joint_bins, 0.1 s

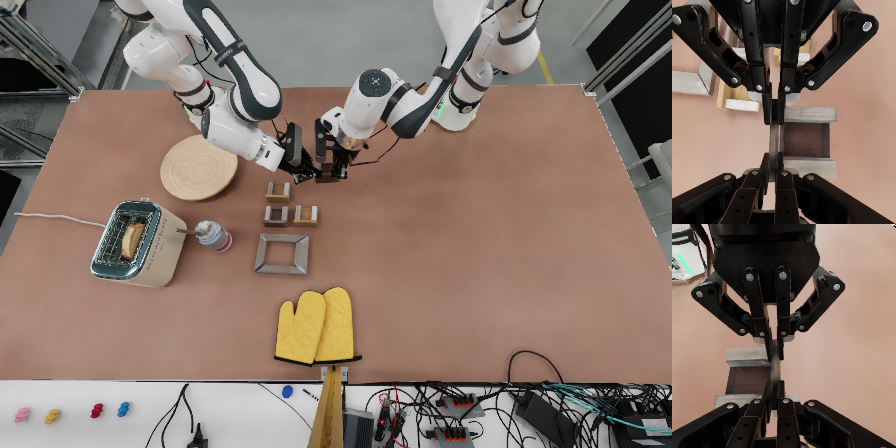R joints 54 8 -9 -132 80 148 -114, 374 -41 185, -2 70 -71, 100 3 0, 9. L joints -48 13 -5 -121 -11 146 43, 371 15 184, 2 -26 -96, -100 -5 0, 9. Camera 828 28 931, -35 -1 -94, 0 100 -1

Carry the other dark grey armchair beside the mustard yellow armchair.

126 125 126 124 128 128 126 1 127 134 128 137 129 126 128 0
